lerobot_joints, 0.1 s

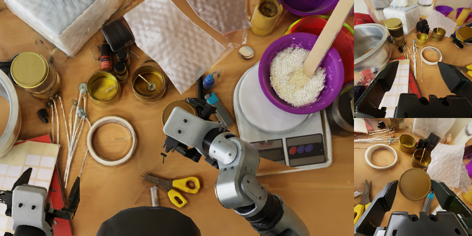R joints -33 -19 26 -36 -27 71 55, 287 -34 84, 53 51 -68, 82 -52 24, 69. L joints -17 114 -91 -45 -48 -51 39, 183 196 110, 85 -20 -48, -24 -97 -1, 81. Camera 105 -20 954, 21 -1 -98, -4 -100 0
{"right_j1.pos": -33.3, "right_j2.pos": -19.3, "right_j3.pos": 25.9, "right_j4.pos": -36.3, "right_j5.pos": -27.2, "right_j6.pos": 71.5, "right_j7.pos": 54.6, "right_grip.pos": 84, "left_j1.pos": -17.0, "left_j2.pos": 113.6, "left_j3.pos": -91.3, "left_j4.pos": -44.7, "left_j5.pos": -48.2, "left_j6.pos": -51.5, "left_j7.pos": 38.6, "left_grip.pos": 99}

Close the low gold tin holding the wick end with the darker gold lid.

{"right_j1.pos": -49.7, "right_j2.pos": -12.1, "right_j3.pos": 34.2, "right_j4.pos": -17.6, "right_j5.pos": -26.0, "right_j6.pos": 66.3, "right_j7.pos": 54.5, "right_grip.pos": 34, "left_j1.pos": -17.0, "left_j2.pos": 113.6, "left_j3.pos": -91.3, "left_j4.pos": -44.7, "left_j5.pos": -48.2, "left_j6.pos": -51.5, "left_j7.pos": 38.6, "left_grip.pos": 100}
